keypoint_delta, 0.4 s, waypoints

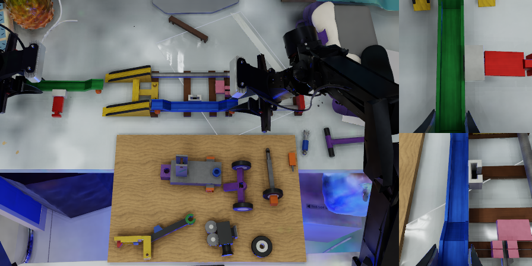R 79 813 397, -77 64 0, -1 0 100, 22. L -331 806 433, 57 82 5, -2 8 -100, 22. Camera 855, 1 93 37, 100 -1 0

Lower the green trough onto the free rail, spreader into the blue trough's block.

R500500500500500522501500478 L661465527493502509493507465
